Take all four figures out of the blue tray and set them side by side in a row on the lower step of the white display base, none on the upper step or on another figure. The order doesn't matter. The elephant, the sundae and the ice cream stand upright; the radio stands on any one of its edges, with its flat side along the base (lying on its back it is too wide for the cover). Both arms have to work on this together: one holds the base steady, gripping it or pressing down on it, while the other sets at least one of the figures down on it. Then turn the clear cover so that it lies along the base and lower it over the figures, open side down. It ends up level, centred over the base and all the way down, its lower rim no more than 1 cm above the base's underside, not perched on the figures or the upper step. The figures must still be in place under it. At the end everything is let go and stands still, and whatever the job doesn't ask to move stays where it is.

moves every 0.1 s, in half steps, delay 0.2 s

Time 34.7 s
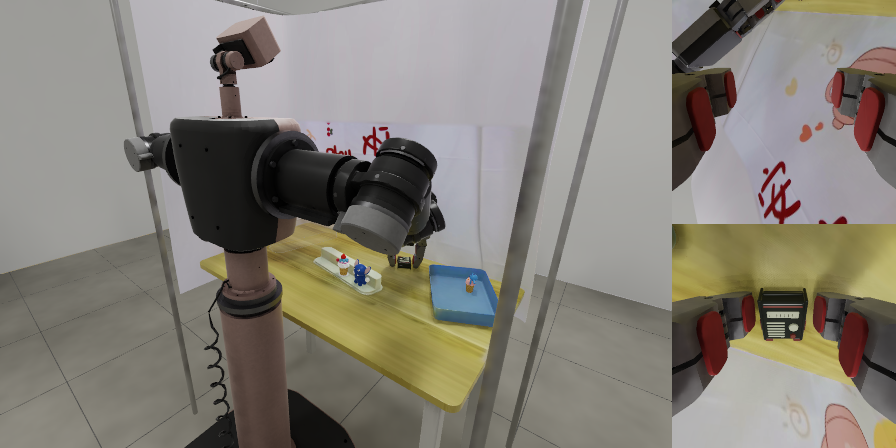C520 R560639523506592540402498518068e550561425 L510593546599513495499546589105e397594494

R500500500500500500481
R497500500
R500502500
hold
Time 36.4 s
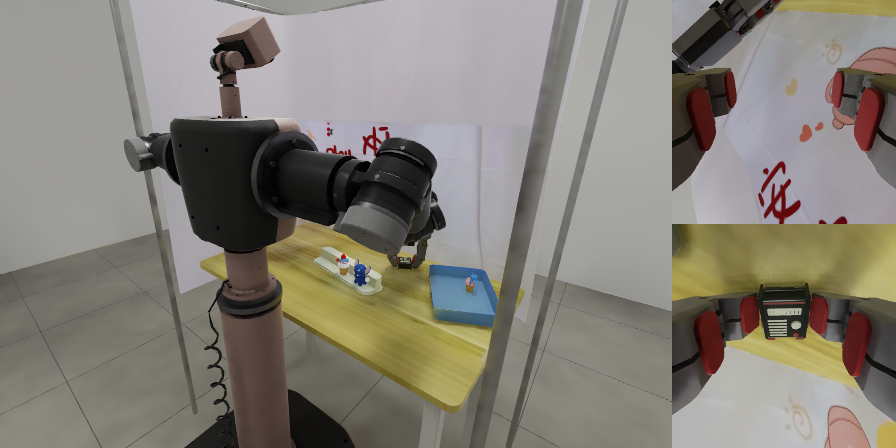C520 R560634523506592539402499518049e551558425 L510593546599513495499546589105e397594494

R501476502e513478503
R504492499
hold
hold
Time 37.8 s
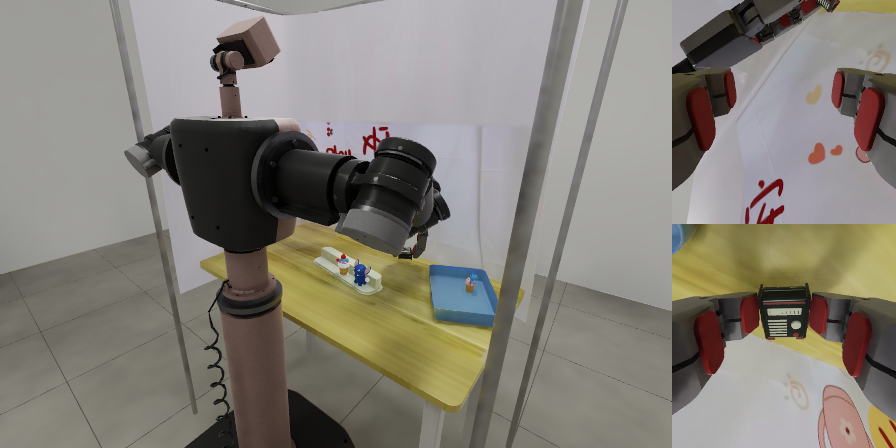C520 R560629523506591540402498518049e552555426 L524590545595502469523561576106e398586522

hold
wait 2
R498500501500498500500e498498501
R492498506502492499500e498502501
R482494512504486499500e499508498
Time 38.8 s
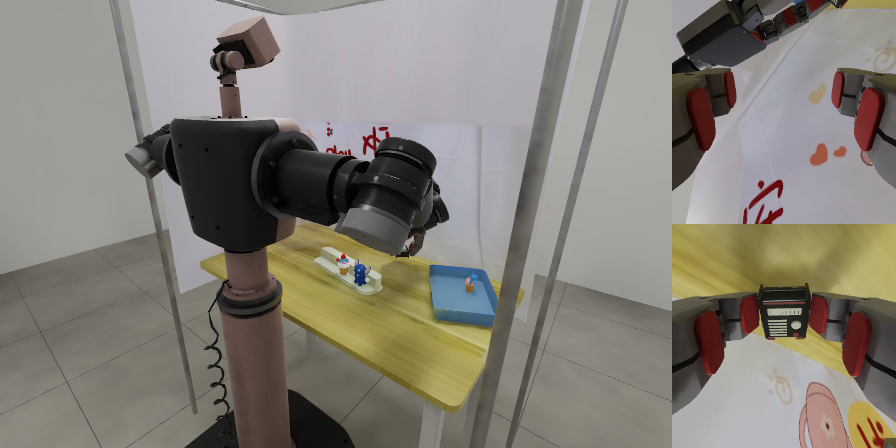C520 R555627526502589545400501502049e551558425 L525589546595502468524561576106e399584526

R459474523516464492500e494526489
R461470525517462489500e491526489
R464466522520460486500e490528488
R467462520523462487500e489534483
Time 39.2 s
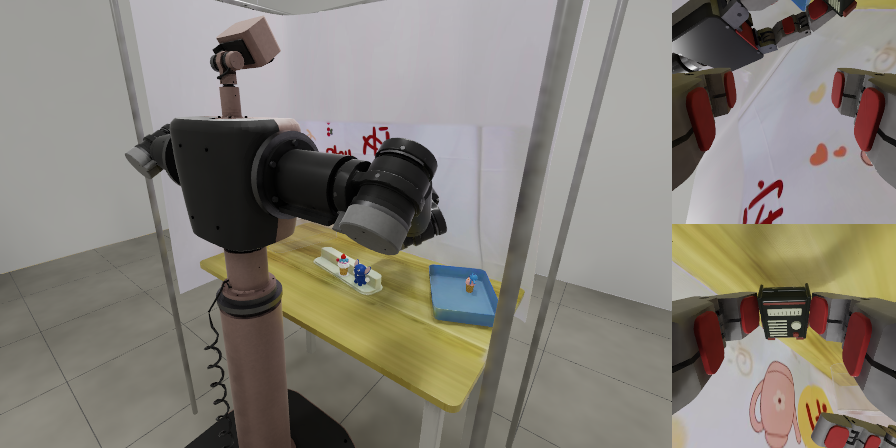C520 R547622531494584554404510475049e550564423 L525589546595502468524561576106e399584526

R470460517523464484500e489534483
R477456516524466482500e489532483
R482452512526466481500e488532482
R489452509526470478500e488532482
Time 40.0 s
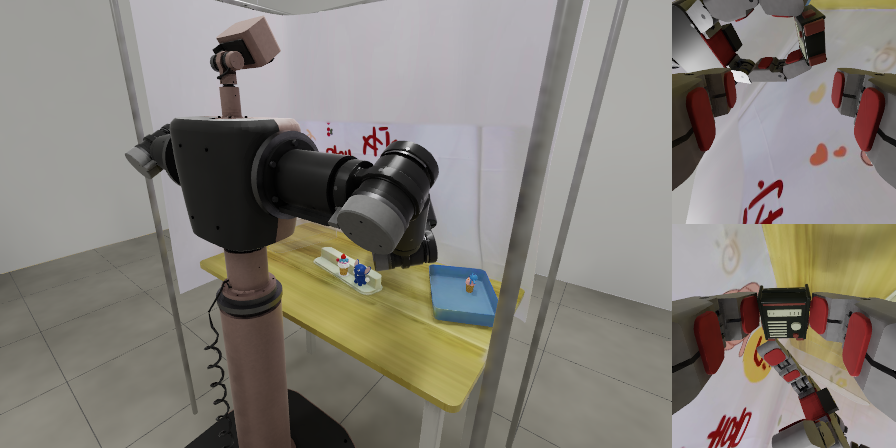C520 R540603537484563576435551444049e545577416 L525589546595502468524561576106e399584526

R510466497517486480500e490518485
R512470495514490483500e490516488
R509476495513492487500e491514489
R507484496510496490500e492512491
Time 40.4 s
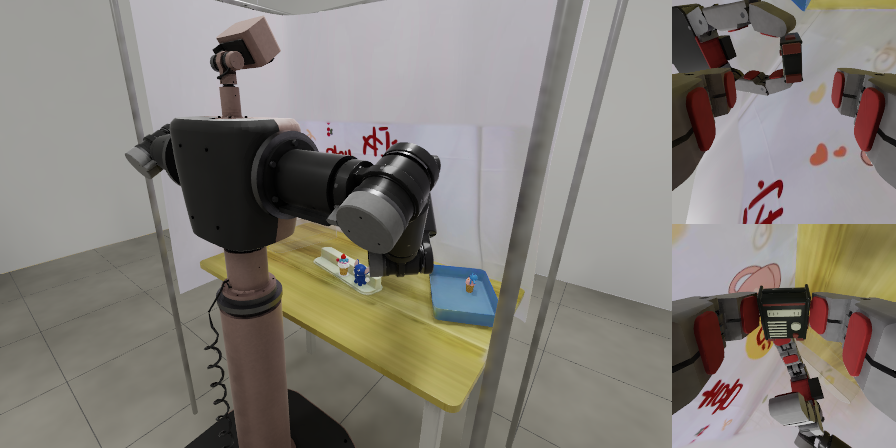C520 R542595536484555582450567445049e543580413 L525589546595502468524561576106e399584526

R505492496505498493500e496506495
Re499500498
hold
hold
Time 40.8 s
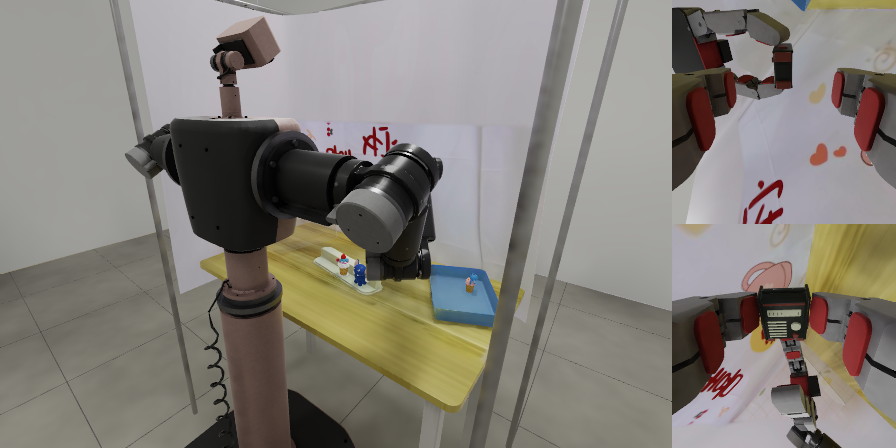C520 R543593536485552584454572447049e542582412 L525589546595502468524561576106e399584524

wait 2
L505500493498496501460
L509498485495492504460
L522498482497496503489
L533502486500500500488
L541500487
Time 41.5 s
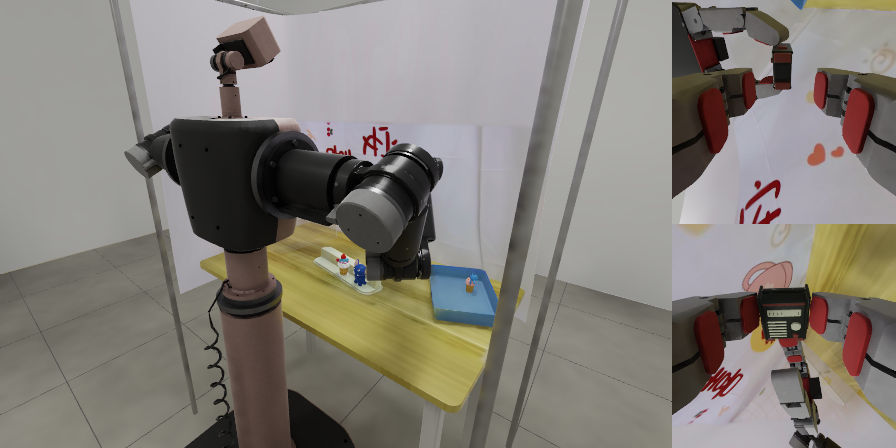C520 R543593536485552584454572447049e542582412 L527589544596503472520563575055e400585521

Re512498495 L543500486
Re513498494 L537498488
L532500489
L518498493500500500473
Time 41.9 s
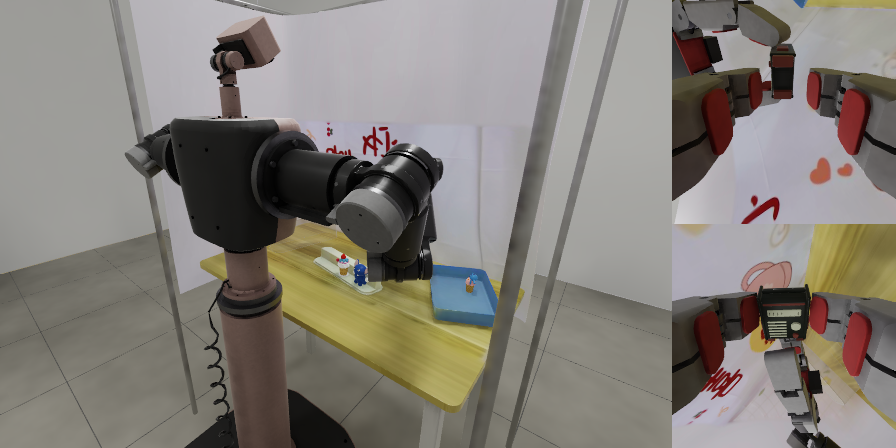C520 R543594535485553584454571447049e543582411 L535589542596503471520563575053e404584520

L505498496500500500471
Le487508506
L500502500e485508507
L499504498
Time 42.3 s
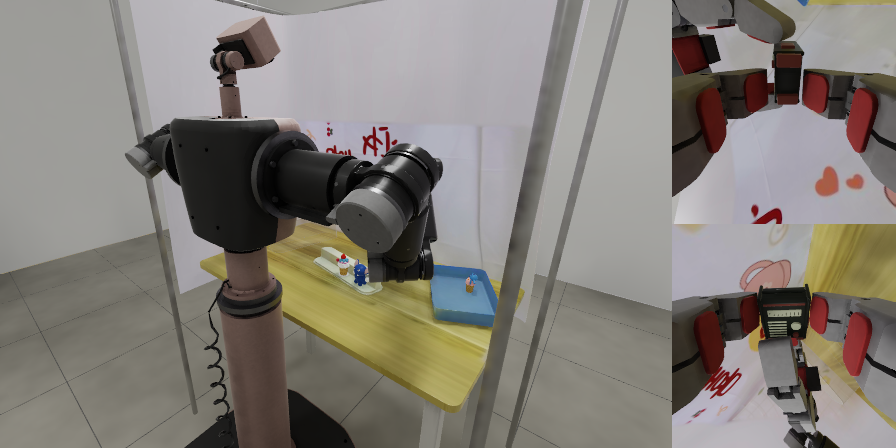C520 R542593535484552584455571447049e543582411 L538588541596502472521562575023e405583520

hold
hold
hold
hold
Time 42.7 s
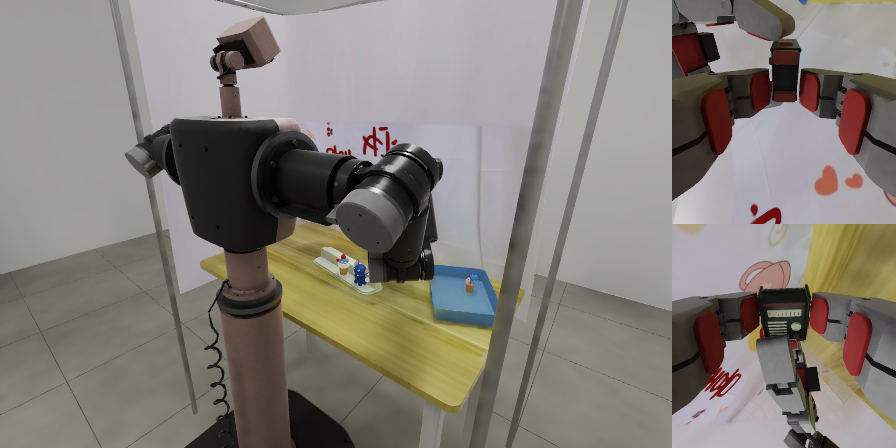C520 R542594535484552584455571447049e543582411 L538589541596503471521563575025e404583521

hold
hold
hold
hold
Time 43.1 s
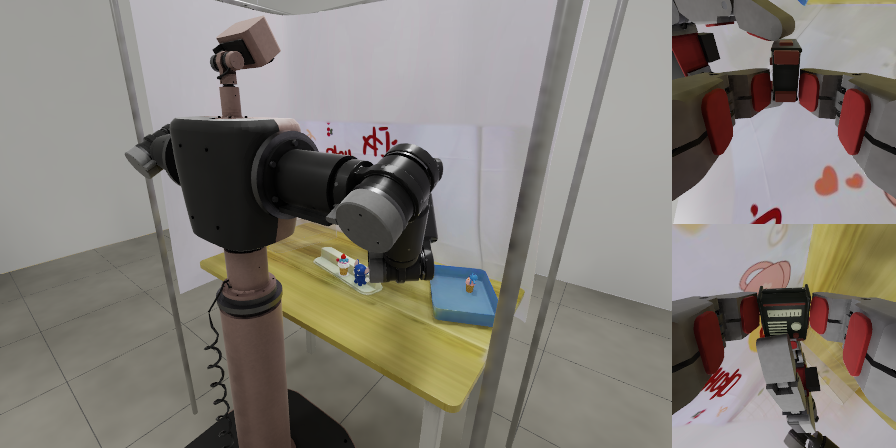C520 R542594535484552584455571447049e543582411 L538589541596503471521562575025e404583521

hold
R500500500500500500535
R500498500500500500535
R500498500500500500511
R498500501
hold
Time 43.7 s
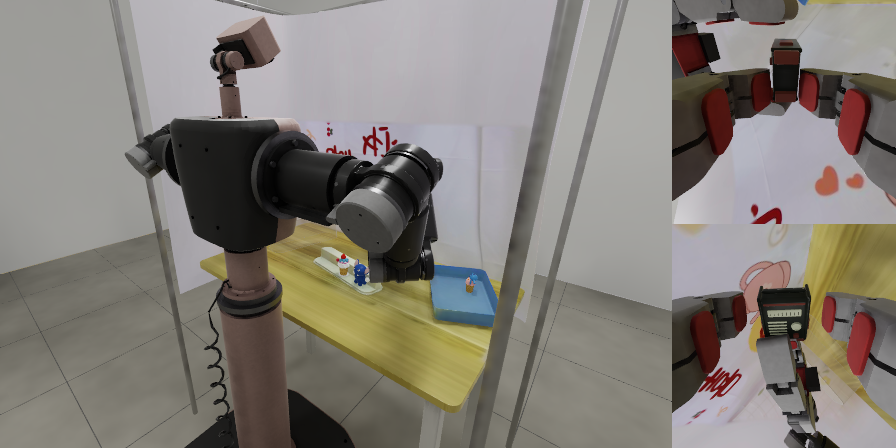C520 R542593535484552584454571447083e543582411 L538589541596503471521562575025e404583521

hold
R504490483
R507482468
R508476465500500500511 Le488506507
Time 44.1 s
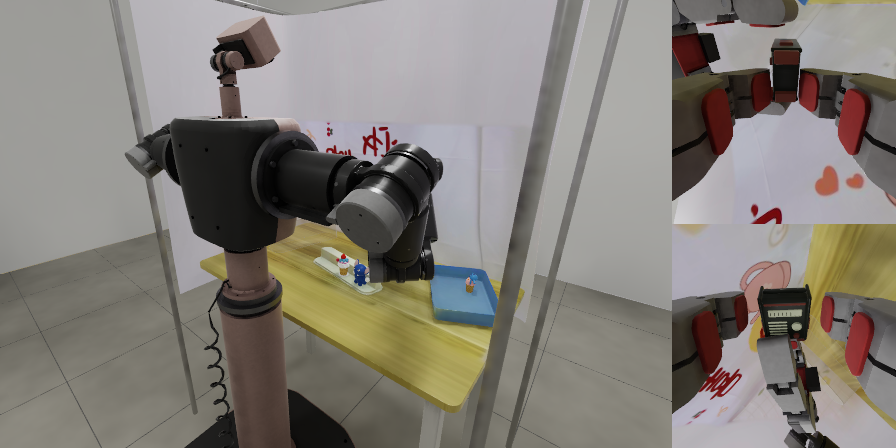C520 R543593534484552584454571447081e544582411 L538589541596503471521562575025e403583521

R506476464500500500511 Le486506509
R506478469500500500518
R505482475500500500514
R503490487500500500505
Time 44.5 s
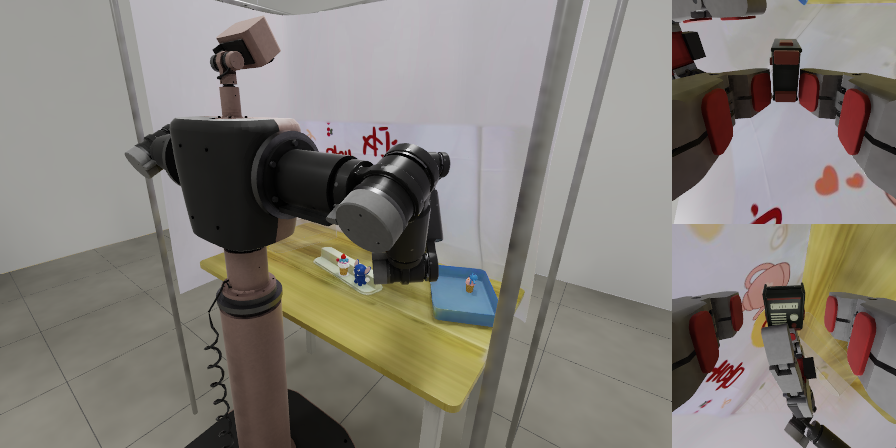C520 R544588527484553584454571447100e546582409 L538589541596503471521562575025e402584522

hold
hold
hold
hold
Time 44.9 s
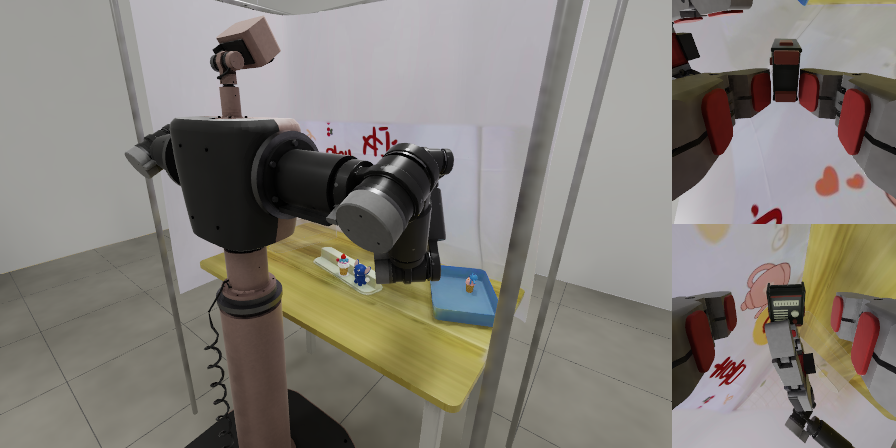C520 R544587525484553584454571447105e547582409 L538589540596503471521562575025e402584523

hold
R514498504496496498500 L485510491514510507500
R525496508492494496500 L470520483524520514500
R528494508493494495500 L458526478538528521500
R521496506495496497500 L450534471544534526500
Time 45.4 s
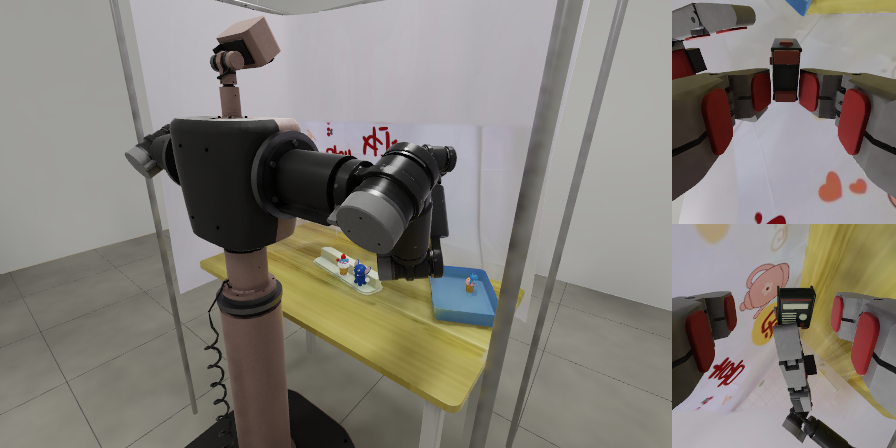C520 R547586526482556581457570443105e550578411 L533592537592514463525554580025e402579529

R511498504 L446536469550538526500
L442538467553540529500
L442536467553542529500
L444536466553542529500
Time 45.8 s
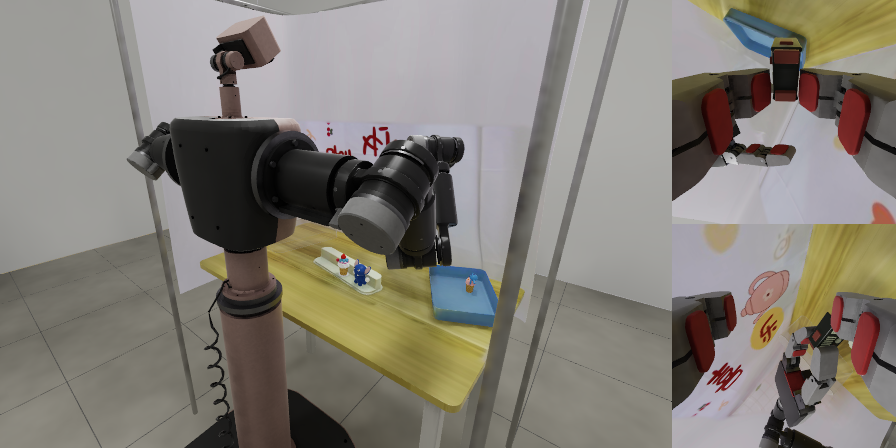C520 R549586527482557580458569441105e553574412 L523600531575543451538533586025e404569539

L444536466554540528500e553430498
L444536463554542528500e559438480
L445536462553542529500
L445536465553542529500
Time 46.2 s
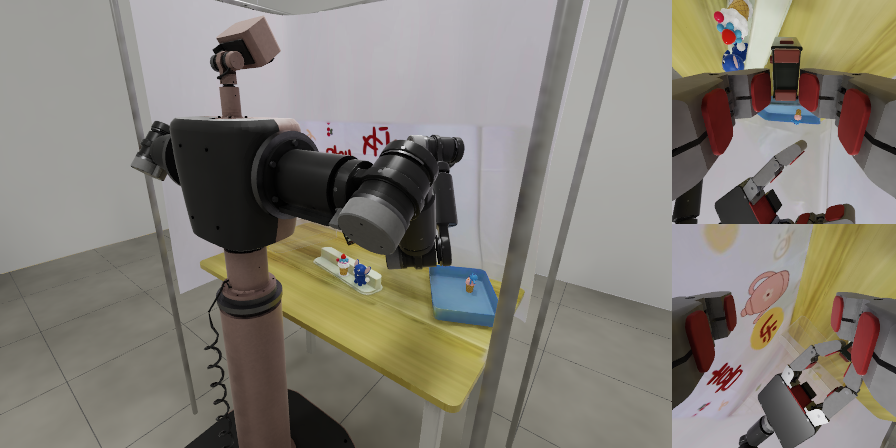C520 R549586527482557580458569441105e553574412 L509609523547576456559511580025e413554541

L452532467546536524500
L457528470539532522500
L468522477528524515500
L479514484522518511500
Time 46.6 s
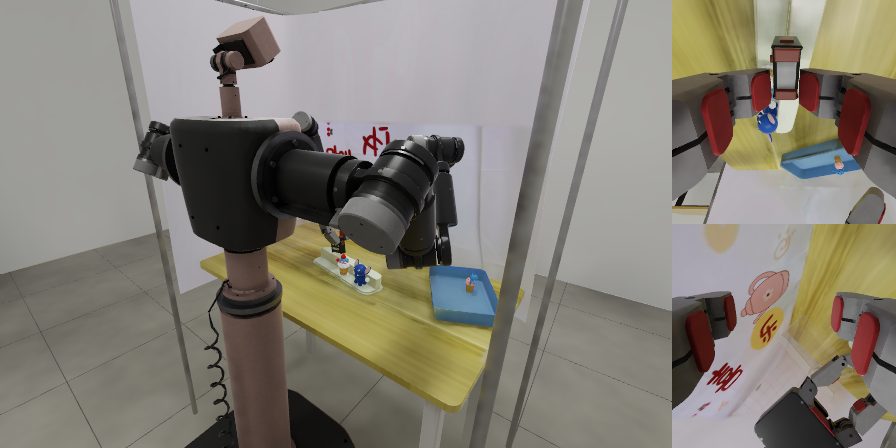C520 R549586527482557580458569441105e553574412 L498617517520595476578500563025e423545534

L489508493512508505500
L497500497
hold
hold
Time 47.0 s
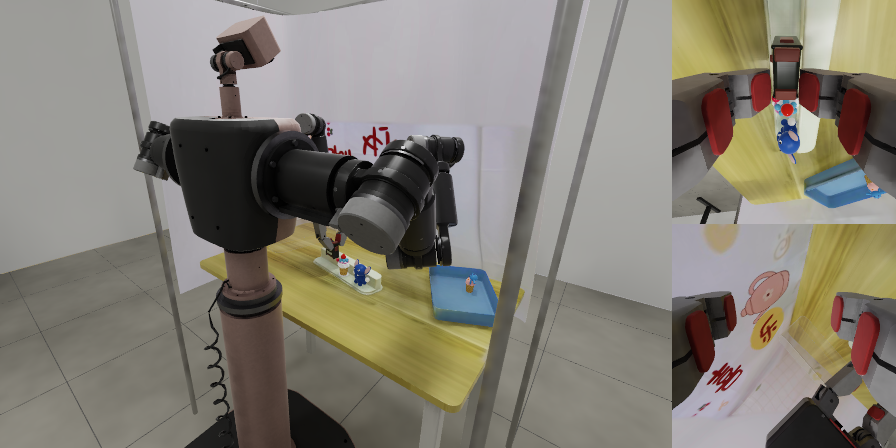C520 R549586527482557580458569441105e553574412 L496618514514598484583497556025e427542529

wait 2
L496510498502502512500
Re502500499 L496510498502502512500e517452480
Re502500499 Le503474500
L497510500503502510500
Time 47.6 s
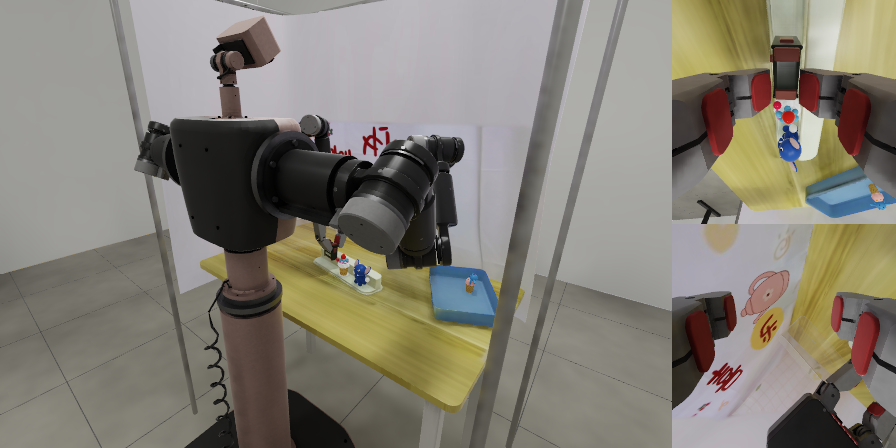C520 R549586527482557580458569441105e553574412 L495619513509598484583501556025e429537526

L497510500503502510500
L497498497
hold
hold
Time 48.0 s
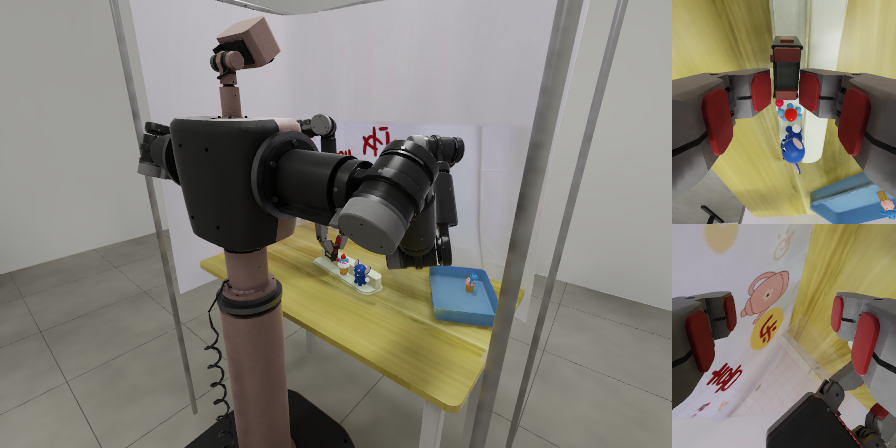C520 R550586527482558580458569441105e553574412 L495620514505599486583504555025e432530522

hold
hold
L504510499498494491500e477562545
L507520499495486481500e455610571
L498542504495490488500
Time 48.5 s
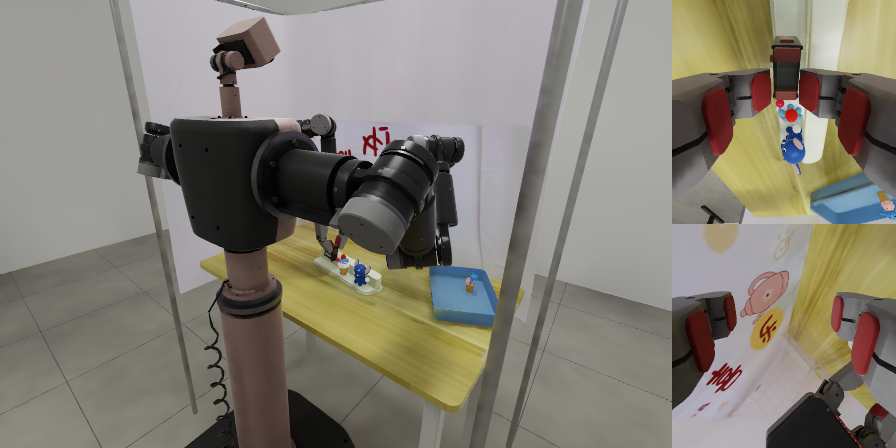C520 R550586527482558580458569441105e553574412 L496620513508599486582502557025e430534524

L497552503
L500536503
L503520503
L503510500
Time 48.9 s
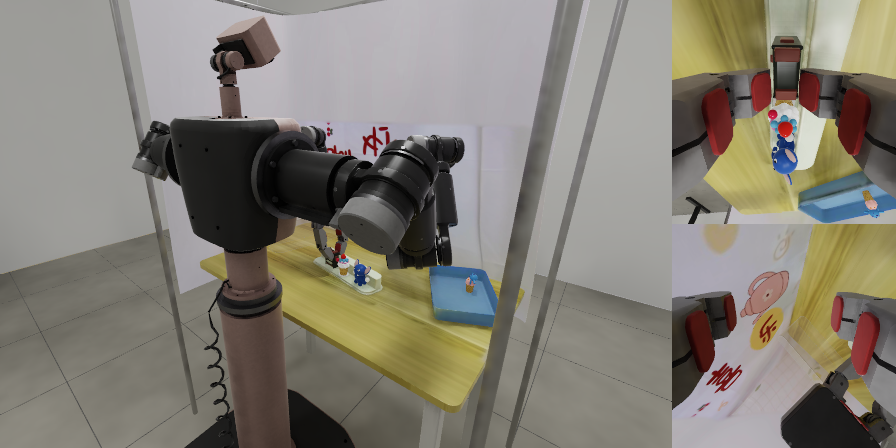C520 R550586527482558580458569441105e553574412 L495629514513598484579499561025e425547531

hold
hold
hold
hold
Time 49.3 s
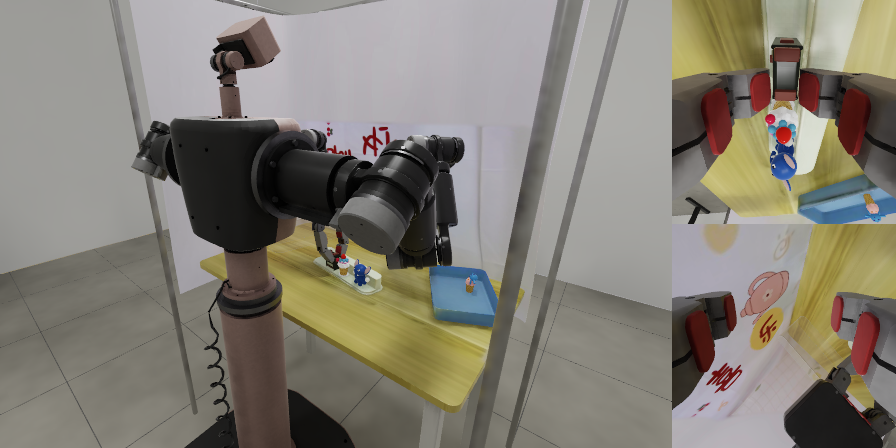C520 R550586527482558580458569441105e553574412 L496630515513598485579499561024e425548531

L497498500500502500535
L496498498500502500535
L499500498500500500512
hold
hold
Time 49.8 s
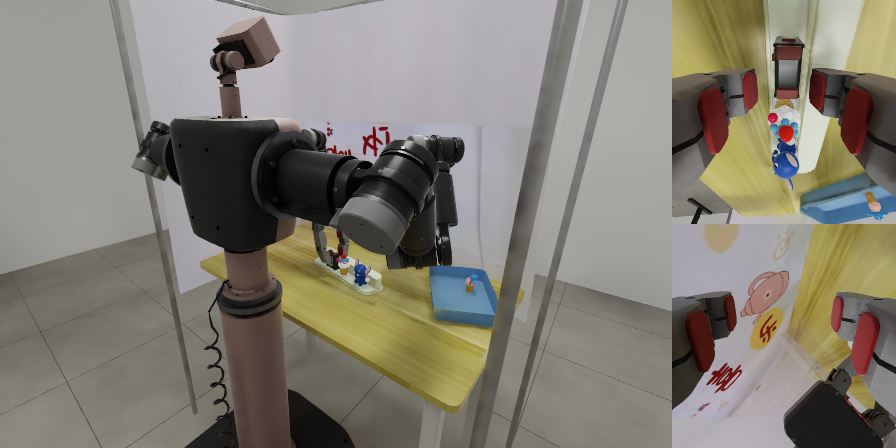C520 R550586527482558580458569441106e553575412 L496629514514598485580498560058e425547531

hold
R520508481498512507500 L497476503
R539518463494526515500 L494452505
R555532447492538522500 L495438509
R566536438490546526500 L495434509
R570542431489550530500 L479450525503504497514
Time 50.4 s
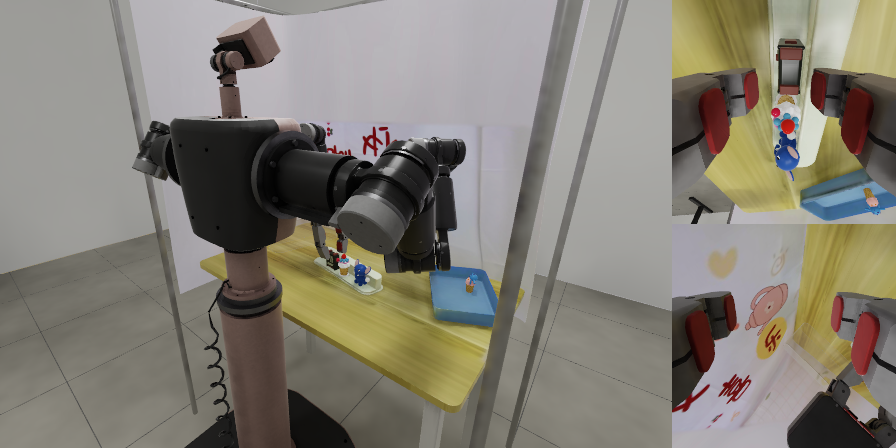C520 R557589520491559580442562448106e551578410 L494622515513598484580499560057e425544532

R575544430489552530500 L463466541506508498511
R576548429489554530500 L449484558506510498522
R575548430489554530500e466506512 L443490563507512496518e466534534
R575548433487556531500e471498519 L448496559506510498524e471536524
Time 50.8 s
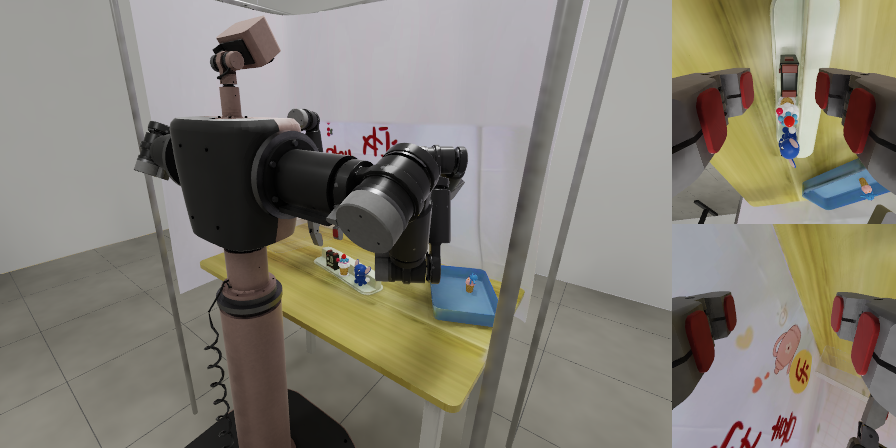C520 R573599505508566575414542472106e546582409 L488613523514598487583495555081e422543537

R573550434487558531500 L459498544505510496518
R576550435489556530500 L468498534503508497507
R574552436489556530500 L476498528504504499500
R566546445489548527500 L487498513
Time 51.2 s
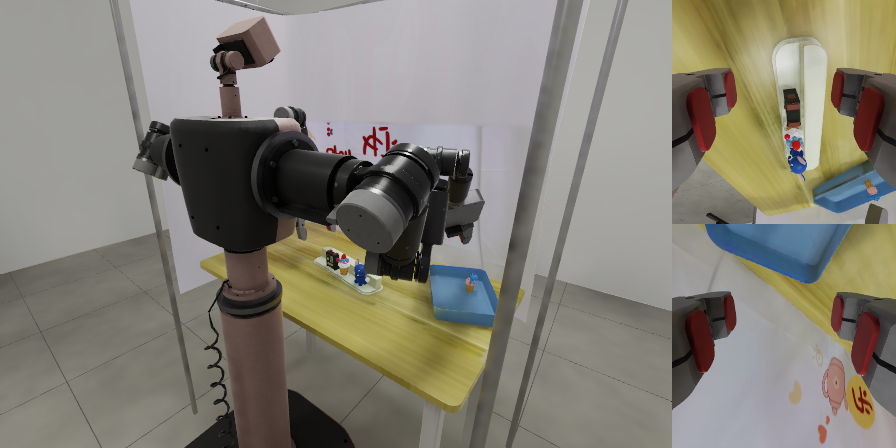C520 R589610490520576562402518510106e542582411 L478613534515598490587492549105e416547542

R557542453489542522500 L495500504
R543530464493532516500
R530522473495522512500 Le507508489
R517512486498512507500 Le507508489
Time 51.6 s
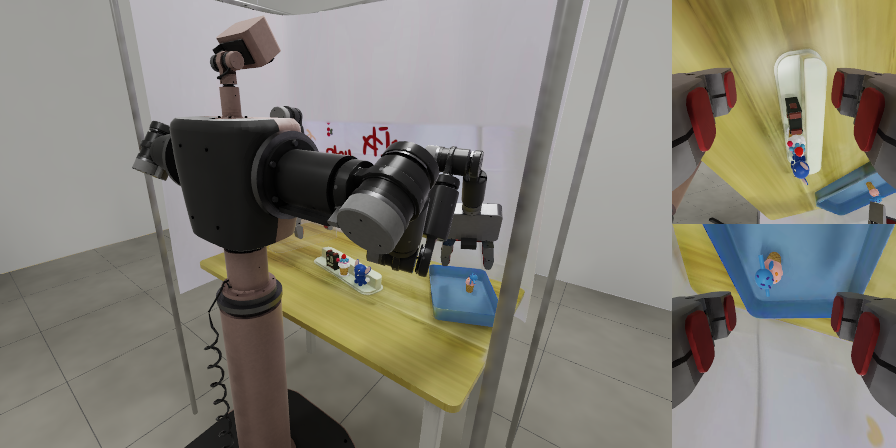C520 R601619480524584549408504540106e544579413 L476612535515598491587491548105e414548543

R505504496 L502500496
hold
hold
hold
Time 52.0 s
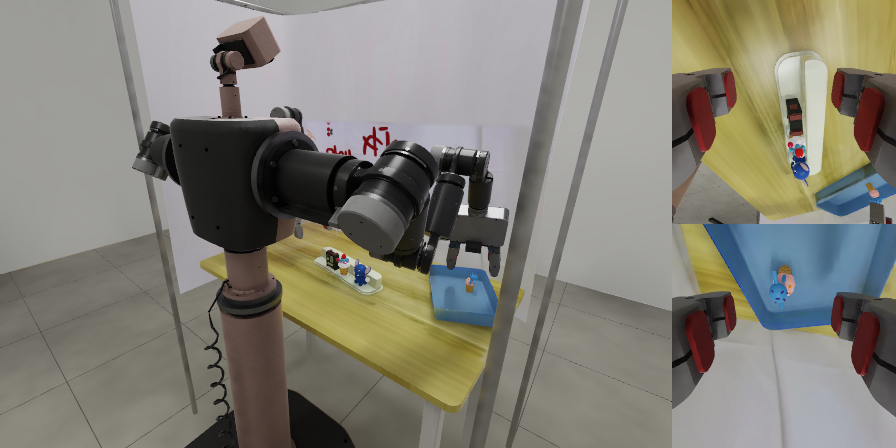C520 R603620478524585547410501544106e545578413 L476613535515599491587491548106e415549543

R504508502499498498460
R508516501500496497460
R508530504500498500496
R505542506498500501490
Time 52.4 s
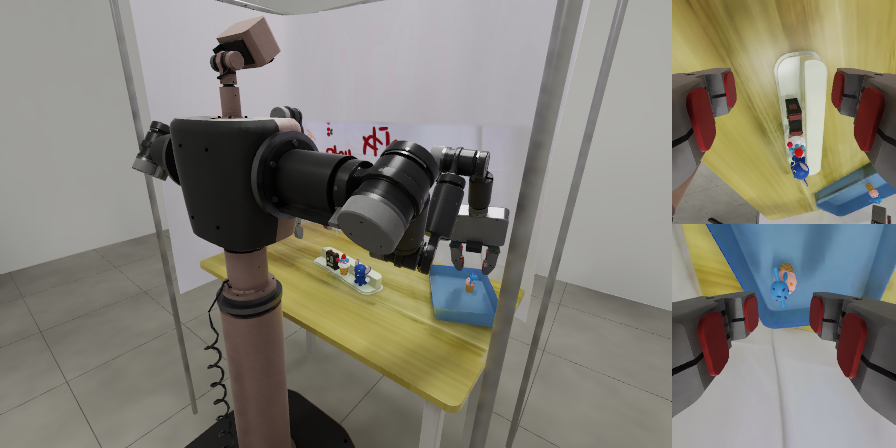C520 R604621479525585547410502543067e545579412 L476613535515599491587491548106e415549543

R502546509500500500506
R503550510
R504546507
R502538506
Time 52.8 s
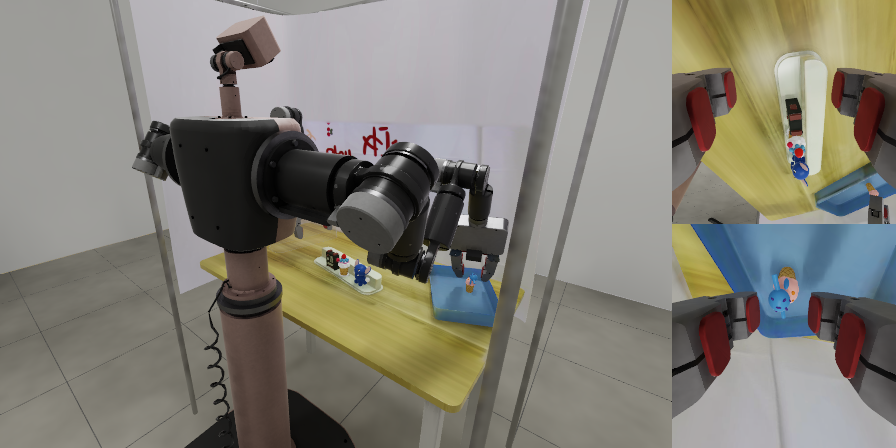C520 R605630481525584548410502543057e543582409 L476613535515599491587491548106e415549543

R503520503498500501471
R500506500498500501471
hold
hold
